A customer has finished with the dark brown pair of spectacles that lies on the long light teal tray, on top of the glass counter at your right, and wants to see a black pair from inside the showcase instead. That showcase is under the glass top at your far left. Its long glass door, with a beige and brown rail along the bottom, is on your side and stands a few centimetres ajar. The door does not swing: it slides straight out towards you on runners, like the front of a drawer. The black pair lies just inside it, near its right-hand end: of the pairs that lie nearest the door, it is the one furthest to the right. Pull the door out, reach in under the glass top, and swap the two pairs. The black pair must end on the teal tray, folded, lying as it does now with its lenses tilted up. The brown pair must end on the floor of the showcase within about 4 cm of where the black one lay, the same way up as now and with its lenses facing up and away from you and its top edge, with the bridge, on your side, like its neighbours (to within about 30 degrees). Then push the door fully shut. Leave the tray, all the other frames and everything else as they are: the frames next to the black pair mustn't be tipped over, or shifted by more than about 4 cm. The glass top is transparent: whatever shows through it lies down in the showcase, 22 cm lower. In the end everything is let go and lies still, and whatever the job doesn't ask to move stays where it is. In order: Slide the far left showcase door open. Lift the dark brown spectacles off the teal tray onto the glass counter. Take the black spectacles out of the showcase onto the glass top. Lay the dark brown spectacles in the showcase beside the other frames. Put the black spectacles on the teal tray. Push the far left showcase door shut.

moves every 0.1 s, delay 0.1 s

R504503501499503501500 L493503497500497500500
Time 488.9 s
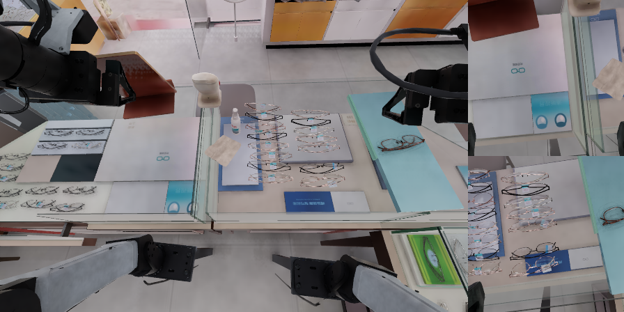C564 R573566299503588548600501491098 L438566313504588547600500492098

R508507503498505502500 L487507494499495499500
R514513506496510503493 L475511489498490498489
R520518508495514504493 L468511486500487498489
R521518509495515504500 L470510486501488498494
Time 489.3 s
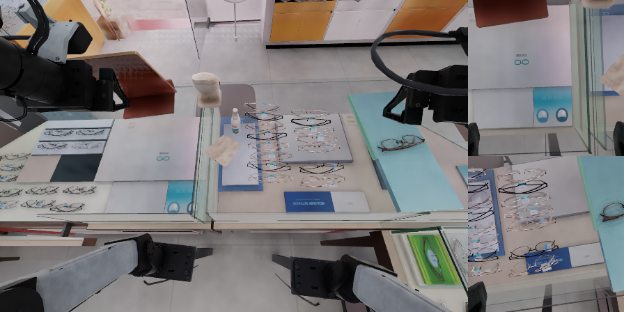C564 R575568300503589545599503487093 L433570311501590544600499501091

R522517509495516504494 L471510486501489498491
R524517509495517504494 L470512486500488497491
R526518509495518504500 L468513485500488497500
R526519509495519503494 L467514485500487497491
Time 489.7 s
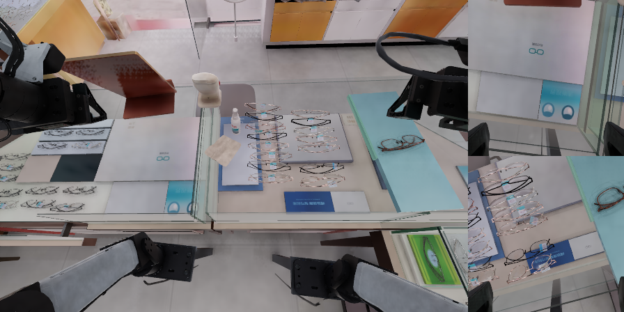C564 R581574303504592538596507472086 L421575305495591541598497518079

R526519509495519503494 L467513485500488498491
R526519508495519503500 L468513485500488498495
R527519508495519504495 L467513485500488498491
R527518509495519503495 L467515486500487497491
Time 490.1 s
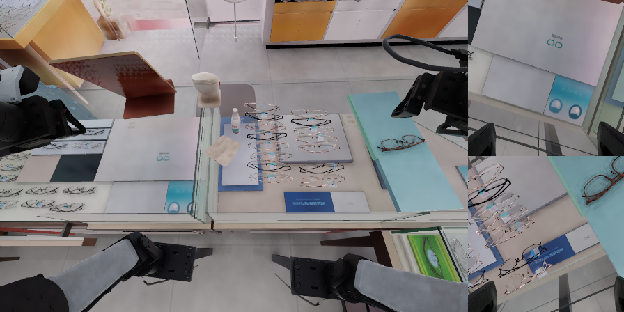C564 R587581305506595530589509456079 L409581300490592537594496535068

R527516510495519503500 L467516487499487497495
R528513512496519502494 L466518487499487496491
R529510513498519501494 L465519486498487496491
R528509512498519501500 L465519486498487497495
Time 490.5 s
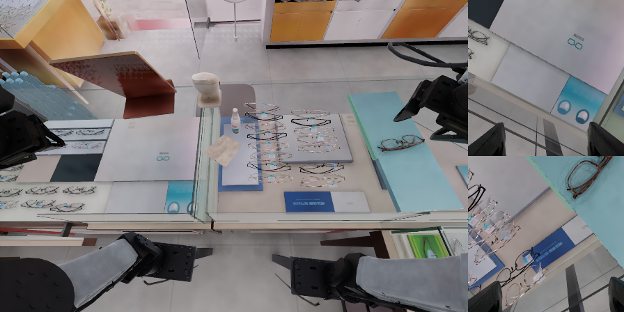C564 R594589307505598520580509440072 L397586294486593533586495550056

R529510512497519501494 L465519486499487497491
R529511512497519501494 L465519485498487497491
R528512510496519502500 L465519484498486497495
R528512509496519502494 L464519485498486497491
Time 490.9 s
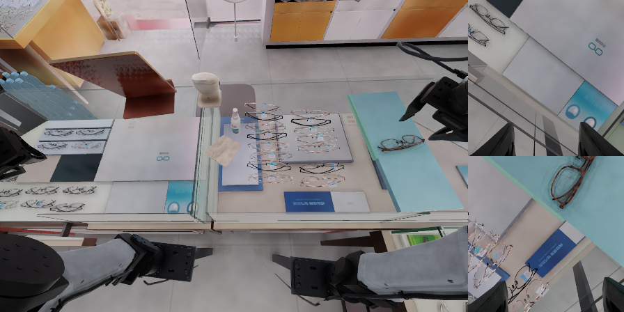C564 R601595311504599514568507427065 L385592289484594529577494563045

R529512511496519502494 L463519483498485497491
R528512510496519501500 L463519483497484497500
R528514510496519501495 L461517483497483498491
R528514510496519501495 L459514484497483499491
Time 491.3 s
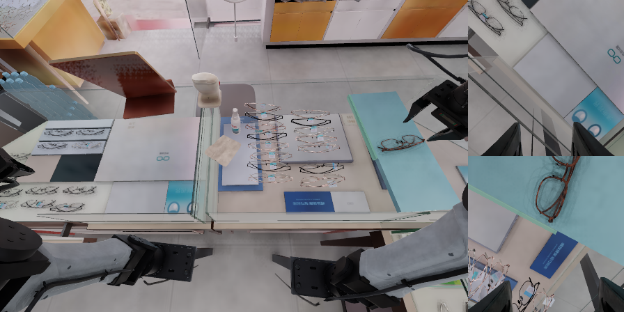C564 R608601313501600506554505416058 L374600284485596523566492574034

R529514510496519501500 L456510484498482501495
R528518511496518500500 L455509484498482501491
R526521511497518500500 L456510483498482501491
R524523510498517500500 L456511483498482501500
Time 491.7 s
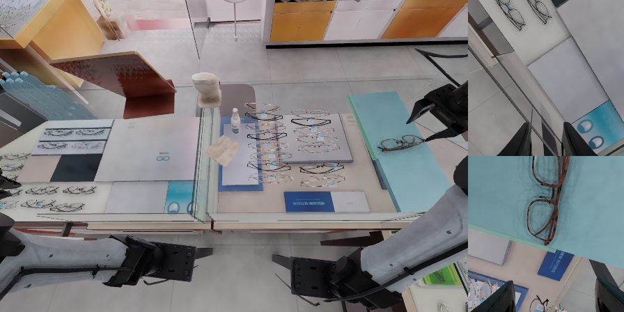C564 R615608317498600500539501408055 L363606279485597517553493585021

R520519508499514499500 L456511482498482501491
R518515508500511498500 L455511482497482501491
R516511509502509497500 L455511482497482501495
R514506507502506497500 L456513482497481501500
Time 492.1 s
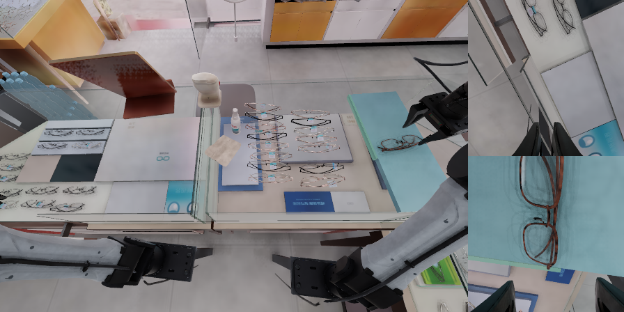C564 R618615318495600497528499404055 L351612274486598511538495592010

R511502504501504497500 L457515481497481501500
R509501502501503498500 L459515481497481501500
R509501502501503498500 L465517482498482501490
R509501502501502498500 L472517485499484502490
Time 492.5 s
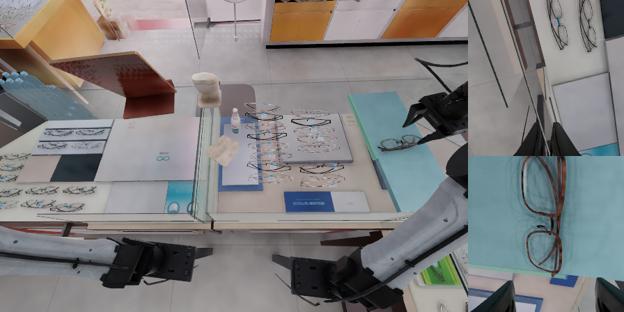C564 R619616319496600498525499403055 L339619269486599506521497598005

R509501502501502498500 L477515487499487502500
R509501502501502498500 L480512489499489502500
R509501503501502498500 L482509491499490502500
R509501502501502498500 L484506492499492503500
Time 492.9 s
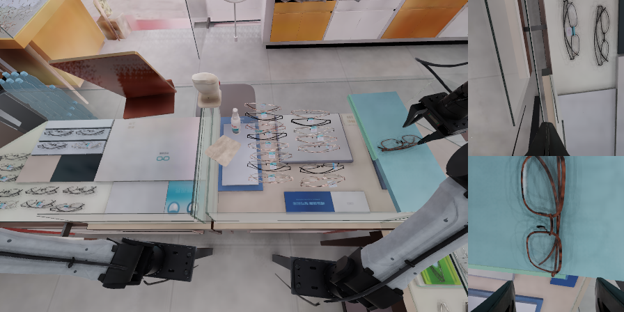C564 R619616319496600498525499403055 L335625266487599503510498599000

R509501503501502498500 L485504493500493503500
R509501503501502498500 L487504493500494503500
R509501503501502498500 L488506493500494502500
R509501503501502498500 L489507493499494502500
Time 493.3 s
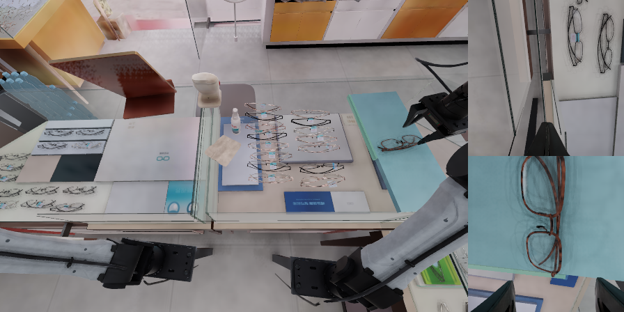C564 R619616319496600498525499403055 L332627265486599502506498600000

R509501503501502498500 L490509493499494501500
R508500502 L490507493499495501500
R505499501 L492505494499496501500
R503498501 L492503494500497502500
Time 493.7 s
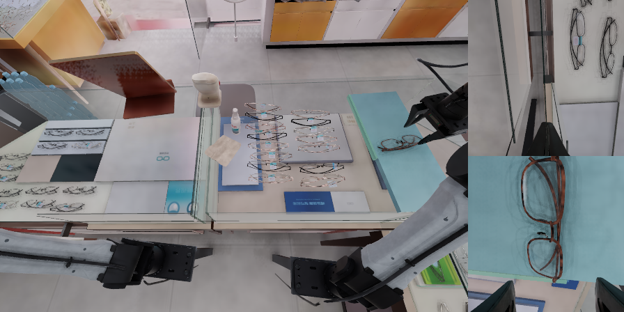C564 R621616320496600499524499403055 L332629264486599502503499600000

R502498501 L492501495500497502500
R502498501 L494501495500497501500
R502498501 L495501495
R502498501 L495501495
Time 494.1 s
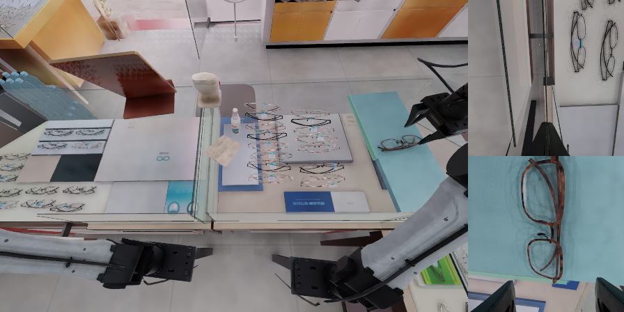C564 R621616320497600499523500403055 L331629264485599502502498600000

L495501496
L495501496
L495501496
L495501496
L495501496
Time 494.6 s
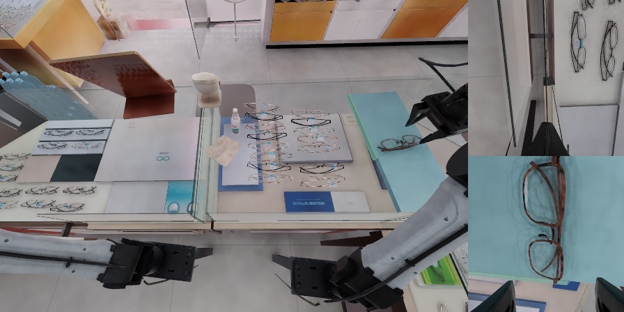C564 R621616320497600499523500403055 L331629264485599502502498600000

L495501496
L495500497
L496498499
L496497500
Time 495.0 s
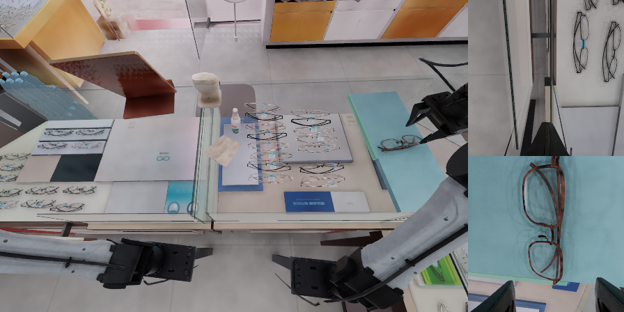C564 R622616320498600499523500403055 L330630263486599502500498600000

L497498500
L497498500
L497498500
L497498500
L497499500
L498499500
L498499500
L498499500
L498499499
L498499500
R500504501 L497504498
R501508502 L497509496
R502518504499501500495 L497520492
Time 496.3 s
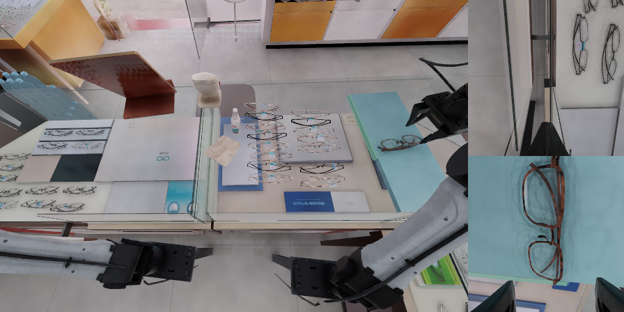C564 R622616320498600499523500403055 L329630263484599502500498600000

R503528504499502500495 L500531488
R501535503498502501500 L505540488498501497500
R499538500496502502500 L508544489498502496500
R497535498496502502500 L509541490498502496500
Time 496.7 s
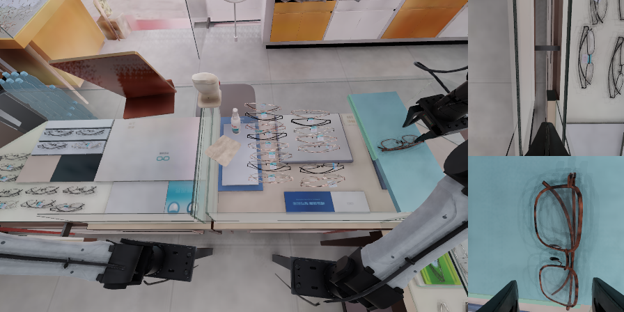C564 R624623323500600502521502402051 L326638260481598502498498600000

R496531497497501502500 L509538489499502496500
R495526495497500502500 L509530482499502497500
R494523495497500502500 L509525477499503497500
R494521495497500502500 L509517466499503497500
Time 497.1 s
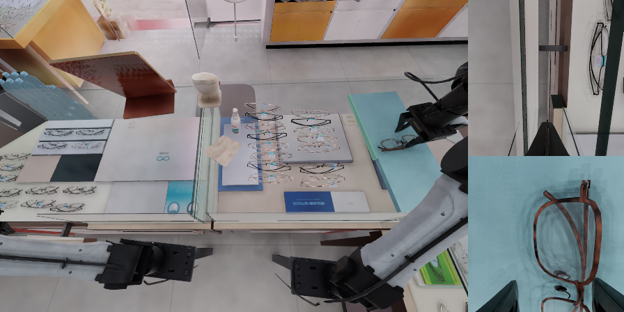C564 R625630324500600501520501402051 L326647258481598503498497600000

R494520494497500502500 L510515451497502496500
R494517494497499502500 L511514446495500496500
R494515494497499502500 L511513438493500496500
R494513495497499502500 L512511436492500496500
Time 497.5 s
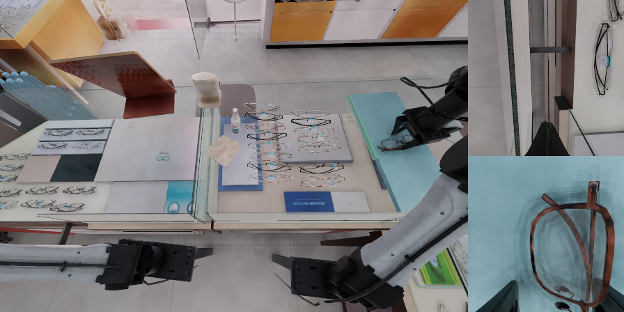C564 R625634324500600501520501402051 L326649250481598508499492600000

R494512495497499502500 L512510438493501496500
R494511495498499502500 L512510439494502496500
R494510495 L512509441494503496500
R494509495 L511509443495503496500
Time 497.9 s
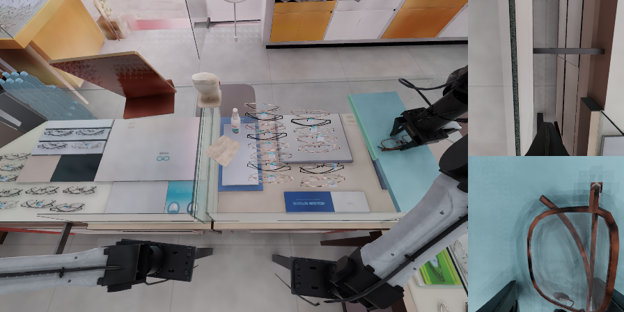C564 R625635324499600501520501402051 L326649234480598505498494600000

R494509494 L509509443495503496500
R494509494 L509508443496503496500
R494509494 L509508451496503497500
R494509494 L508509468497503496514
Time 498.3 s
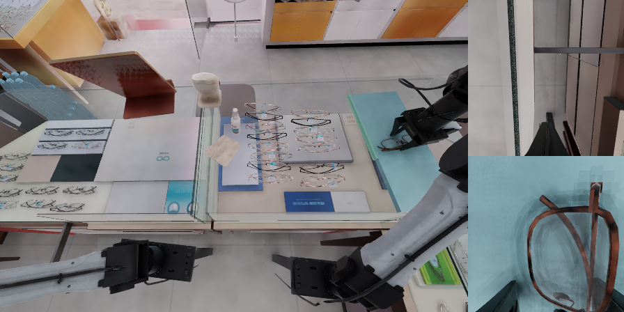C564 R625635324499600501520501402051 L326649219481598505498495600000

R494509494 L507510485499503495506
R494509494 L502509510503503494500
R494509495 L499508527507503494500
R494509494 L493504541510502496505
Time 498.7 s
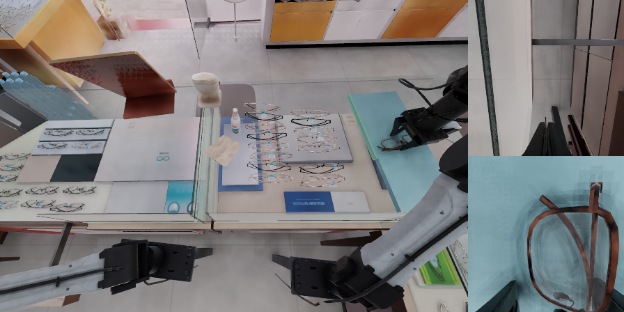C564 R625635324500600501520501402051 L328652214486599504498495600002

R494509494 L490503552513502497508
R494509494 L490505558515503497507
R494509494 L491507558517502496500
R494509494 L494505543513501497500
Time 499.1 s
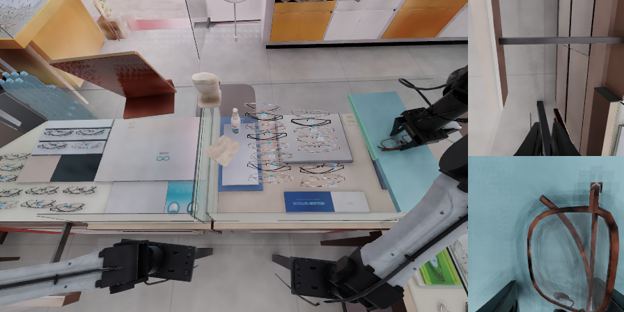C564 R625635324500600501520501402051 L326654226491599514499486599009

R494509494 L494508542515501497506
R494509494 L493511545518502497506
R494509495 L493513547519502497500
R494509494 L496516552521503496505
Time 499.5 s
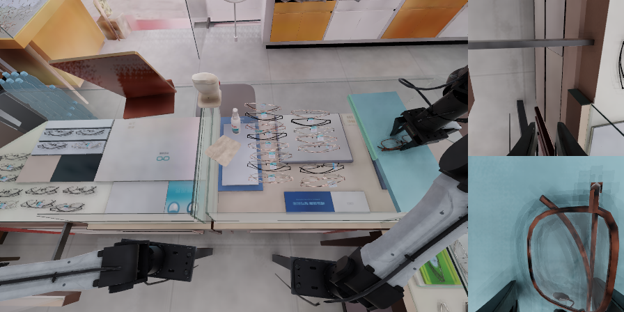C564 R625635324500600501520501402051 L323658236494596527498473596015

R494509494 L496516553522503496505
R494509495 L495514551521503497500
R494509494 L497517551521503498500
R494509494 L498518551521503500500
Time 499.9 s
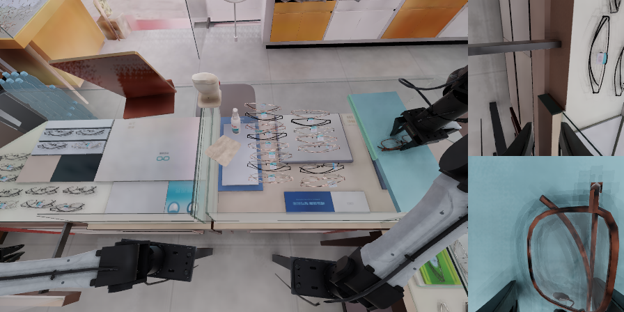C564 R625635324500600501520501402051 L322665248498590543498457590019

R494509494 L499520551521504501500
R494509494 L500513542517503501500
R494509494 L502511538516503501500
R494509494 L501508534514502502500
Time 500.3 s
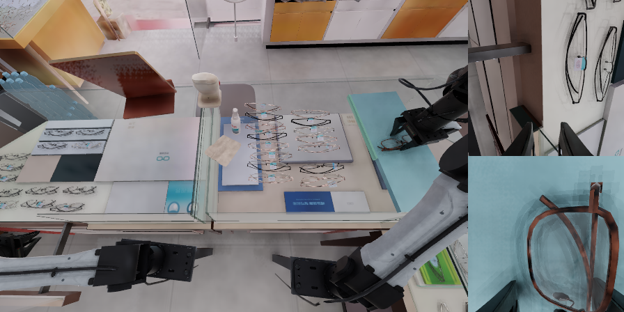C564 R625635324500600501520501402051 L321673258499583556500444583019

R494509494 L504509533514502501500
R494509494 L510511532513503499500
R494509494 L513512529511503497500
R494509494 L513511526510503497500
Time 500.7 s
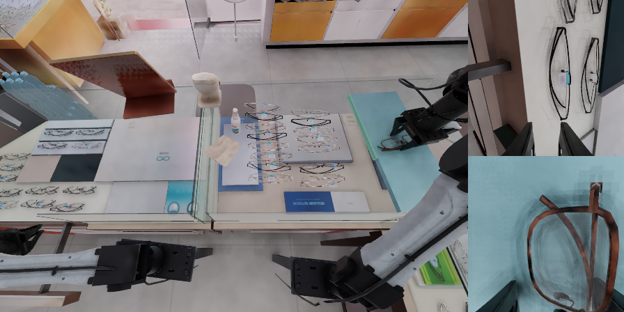C564 R625635324500600501520501402051 L319675264495577564503437577019

R494509494 L511508521508502497500
R494509494 L511506520508502498500
R494509495 L511506520507502498500
R494509494 L513508521507502497500
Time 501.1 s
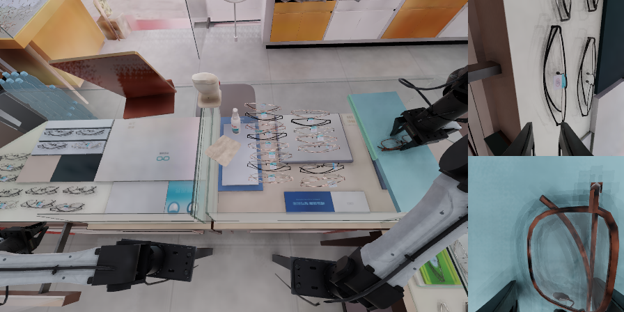C564 R625635324500600501520501402051 L319677266495574567503433574019

R494509494 L514509521507503497500
R494509494 L514508520507503497500
R494509494 L513506517506503497500
R494509494 L511503515505502497500
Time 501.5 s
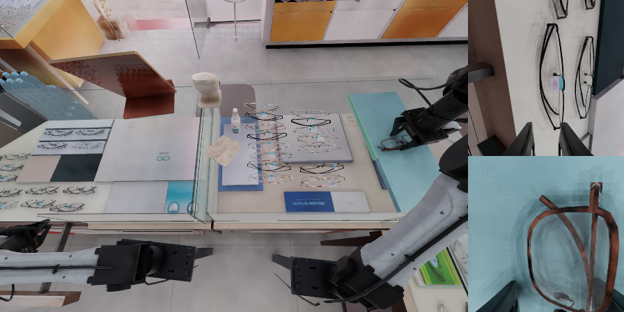C564 R625635324500600501520501402051 L320679269495572569503431572019

R494509494 L510502514505502498500
R494509494 L510502514505502498500
R494509494 L511502514504503498500
R494509494 L511502513504503498500
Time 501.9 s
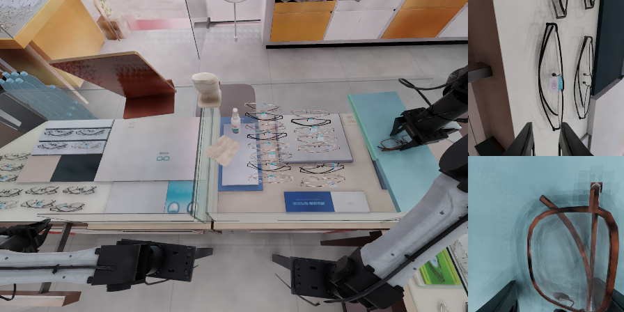C564 R625635324500600501520501402051 L320679269495572570503430572019

R494509494 L511502513504503498500
R494509494 L511502513504502497500
R494509494 L511502513504503498500
R494509494 L511502513504503498500
R494509495 L510502513504503498500
R494509494 L511502513504503497500
R494509494 L510502513504502498500
R494509494 L510502513504503498500
R494509494 L510502513504503498500
R494509494 L510501513504503498500
R494509494 L510501513504502498500
R494509494 L510501513504503498500
R494509494 L510501513504503497500
R494509494 L510501513504503498500
R494509494 L508501513504502498500
R494509494 L508500513504502498500
R494509494 L509500513504503498500
R494509494 L509500513504503498500
R494509495 L509500513504503498500
R494509494498499502495 L509500513504503498500
R494509494498499502495 L508500513504503498500
R494509495498499502492 L508500513504503499500
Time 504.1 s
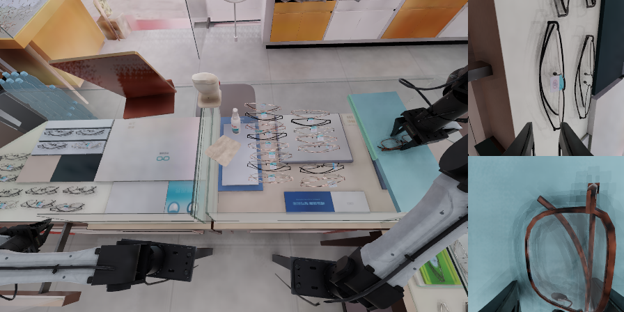C564 R625635324500600500520500402047 L320679269495572570502430572019

R493508495498499502492 L508500513504503499500
R493508496499499502492 L508500513504503498500
R493508496499499503492 L509500513504503498500
R492508495498499503492 L508500513504503499500
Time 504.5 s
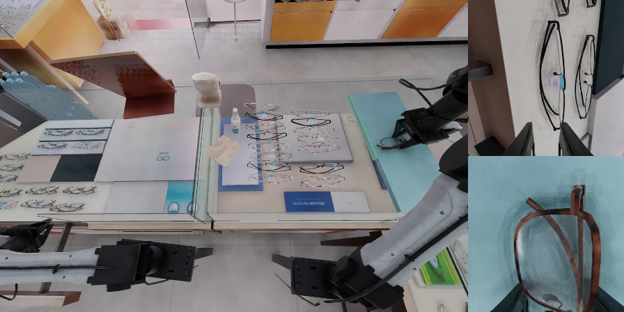C564 R626635324501600500520500402036 L321680269495572570502430572019

R492508496498499503492 L508499513504503499500
R492508496498499503492 L509499513504503498500
R492508496499499503495 L509499513504503498500
R492508496499499503495 L508499513504503499500
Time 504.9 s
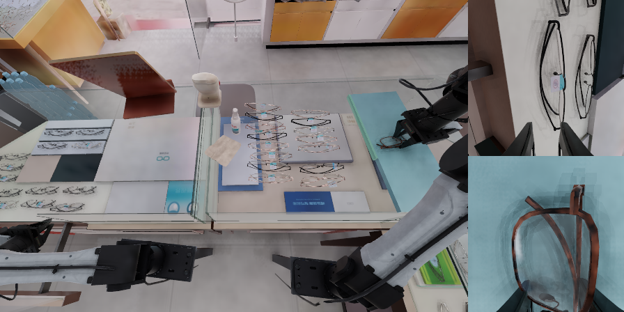C564 R626635324501600500520500402032 L321680269495572570502430572019

R492504496498499503506 L509501516504503499500
R492499496498499503500 L511504520505503498500
R492489496499499503500 L513508526505504498500
R494479498 L516513531506504497500
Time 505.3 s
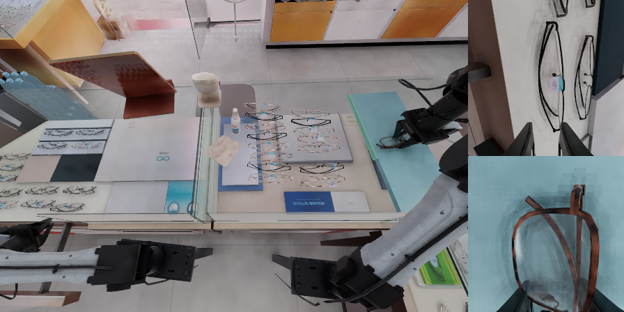C564 R625635323500600499520499402032 L320680270495571570503430572019

R496473501501496501500 L519516533506504497500
R497470503503492500500 L521517533506504496500
R496473501503485500500 L520515528506503495500
R494474499503479500500 L517512525505502496500
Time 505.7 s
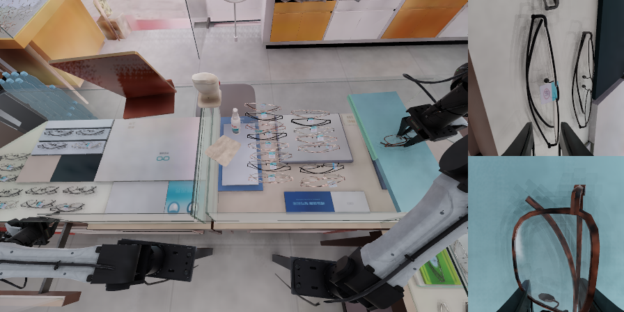C564 R624629322498600496522497403032 L322684277496570571506429570019

R494472498504474500500 L516511521504502496500
R494468498505472499500 L516510520504502496500
R494463498505471499500 L516510520504502496500
R494462498505471499500 L516511520504502496500
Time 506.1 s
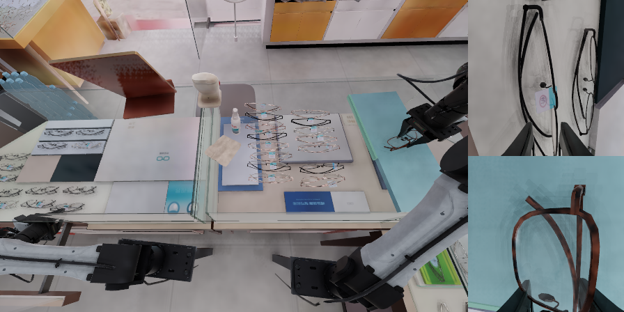C564 R623627320497600494542496409032 L323687280496569572505428570019

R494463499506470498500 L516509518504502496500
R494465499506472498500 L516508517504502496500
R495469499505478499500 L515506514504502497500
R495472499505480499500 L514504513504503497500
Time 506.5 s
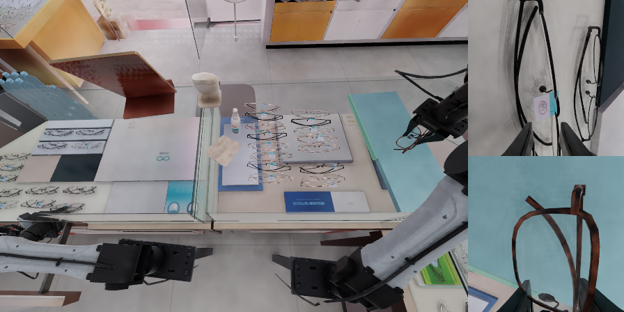C564 R622621319497600495563498422031 L323689282496569572505428569019

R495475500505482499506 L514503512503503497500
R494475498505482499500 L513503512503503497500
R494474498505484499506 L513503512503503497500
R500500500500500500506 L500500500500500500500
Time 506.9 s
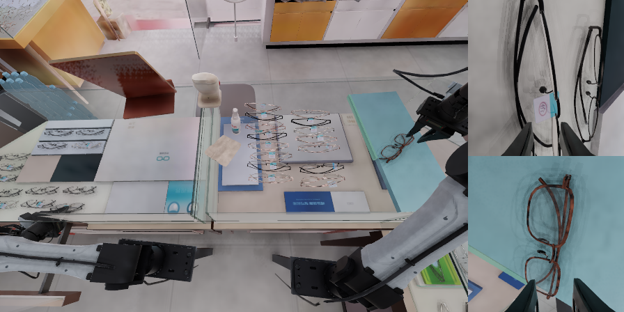C564 R621618318497600495574499433025 L324689282496569572504428569019

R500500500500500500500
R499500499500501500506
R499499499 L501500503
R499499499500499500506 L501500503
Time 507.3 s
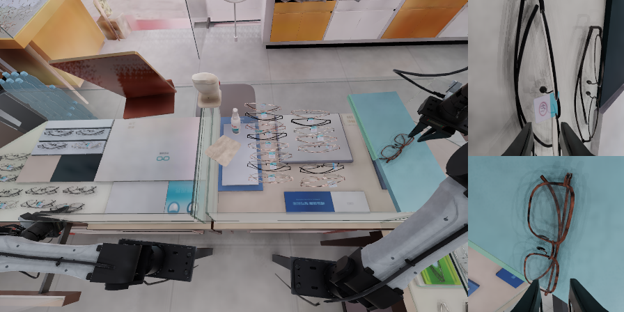C564 R621618318497600495575499434020 L324689282496569572504428569019

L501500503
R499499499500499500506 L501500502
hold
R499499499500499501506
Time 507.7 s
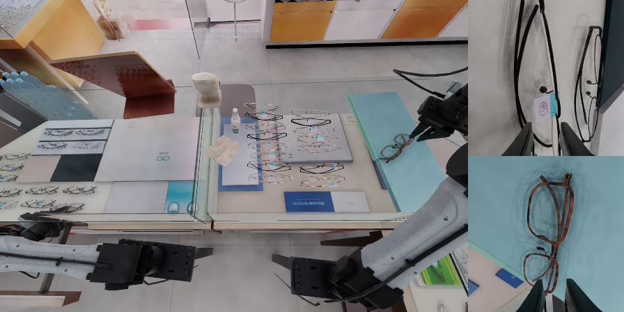C564 R621618318498600495575499434015 L324689282496569572504428569019

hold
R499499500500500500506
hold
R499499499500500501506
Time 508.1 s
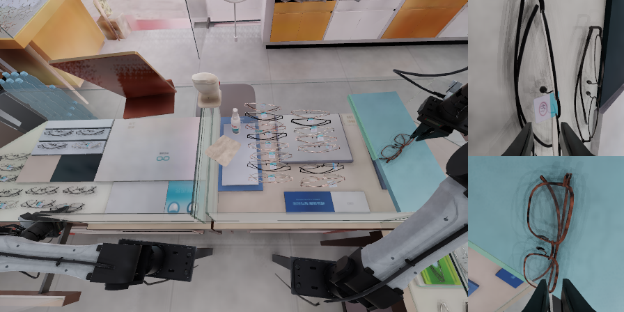C564 R621618318498600495575499434010 L324689282496569572504428569019

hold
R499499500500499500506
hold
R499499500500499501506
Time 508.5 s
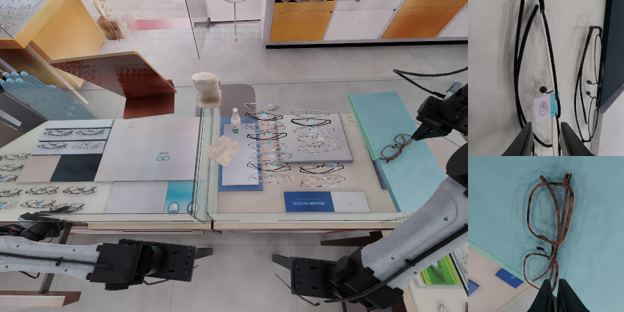C564 R621618318498600495575498434006 L324689282496569572504428569019

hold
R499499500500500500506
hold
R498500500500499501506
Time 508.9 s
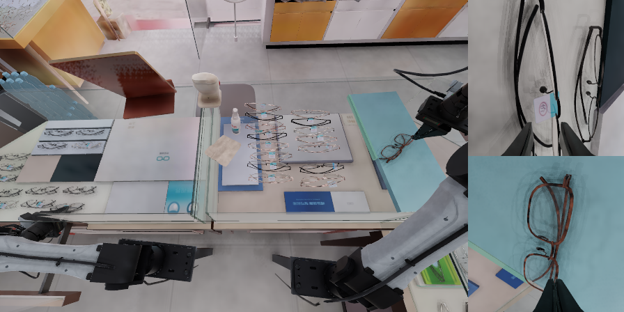C564 R621617318498600495575498434001 L324689282496569572504428569019

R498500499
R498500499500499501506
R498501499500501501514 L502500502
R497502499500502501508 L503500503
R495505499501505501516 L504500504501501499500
